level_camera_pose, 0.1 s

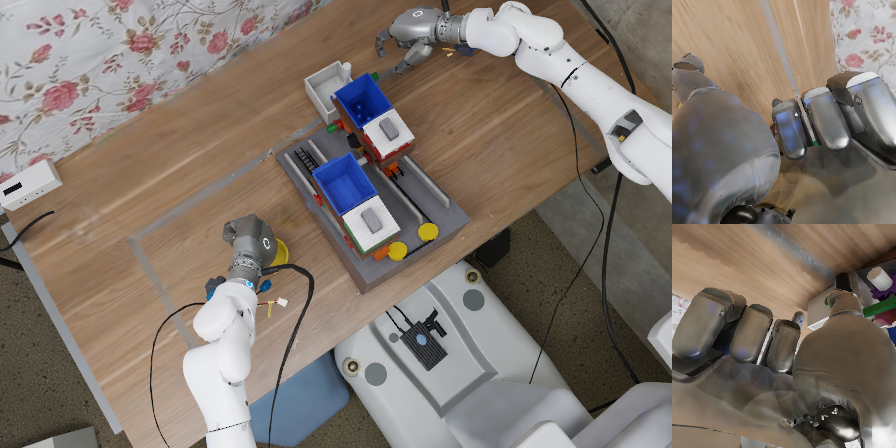R 124 1097 650, -22 97 -13, 51 0 -86, 36, tips -64 -138 237, -60 -183 237, -29 -143 139, -8 -143 134, 11 -149 126. L -197 1077 227, -66 70 28, 37 -2 93, 88, tips -77 118 220, -79 224 220, -33 153 124, -12 156 120, 8 161 112. Camera 1205, 0 97 24, 100 0 0
R531774412478597487551500414036t500500500i500500500m500500500r500500500l500500500 L451769307434570528537498593088t500500500i500500500m500500500r500500500l500500500

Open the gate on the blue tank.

R527768411478597487552500415038 L451769307434570528537498593090i500499500
